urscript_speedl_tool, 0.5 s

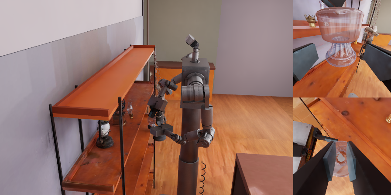R 35 820 1830, -44 83 -35, -63 0 77, 17. L 58 893 1807, -50 10 86, 86 0 50, 82. Camera 860, 0 34 94, 100 0 0

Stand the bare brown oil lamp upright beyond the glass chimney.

speedl(in_tool([0.071, 0.046, -0.132, 0.01, -0.01, 0.01]), a=5) # right
rq_move(255) # right
speedl(in_tool([0.000, 0.000, 0.000, 0.00, 0.00, 0.00]), a=5) # left
rq_move(0) # left
